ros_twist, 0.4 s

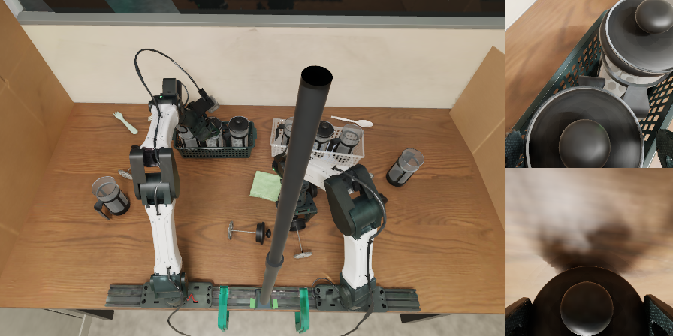R 232 -102 39, -35 -7 -93, 17 -98 1, 71. L 534 190 152, 39 -56 -73, -82 -58 1, 86. Camera -153 43 979, 53 0 -85, 2 -100 1

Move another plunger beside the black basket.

right_twist: {linear: {x: 0.051, y: 0.027, z: 0.148}, angular: {x: 0.22, y: -0.46, z: 0.15}}
right_gripper: {position: 0.030}
left_twist: {linear: {x: -0.038, y: 0.167, z: 0.068}, angular: {x: 0.15, y: 0.13, z: 0.38}}
left_gripper: {position: 0.086}
